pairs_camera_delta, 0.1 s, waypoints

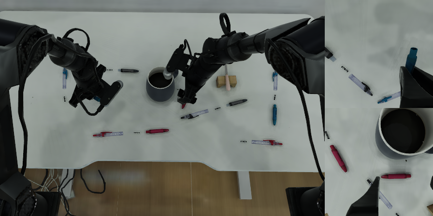R 73 -60 859, -26 33 91, 36 -84 40, 86. L -218 -41 875, -12 32 94, -53 78 -33, 10. Camera 826, 0 -42 -91

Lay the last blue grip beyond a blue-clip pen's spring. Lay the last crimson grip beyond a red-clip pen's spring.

R: position x=-2 y=-1 z=+4 rotation rx=+0.8 ry=-0.2 rz=+0.0 grip=+1 | L: position x=+2 y=-1 z=+0 rotation rx=+0.1 ry=+0.4 rz=+1.0 grip=-9
